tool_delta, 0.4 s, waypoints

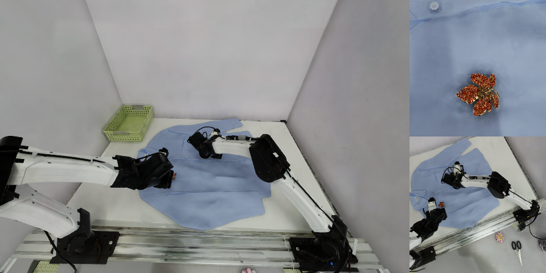R 66 647 641, 30 61 73, -93 0 37, 70. L -162 577 409, 13 76 63, 98 0 -21, 64. Camera 652, 1 66 75, 100 -2 0

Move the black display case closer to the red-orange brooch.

R503498500500501498524 L500499500501500500499
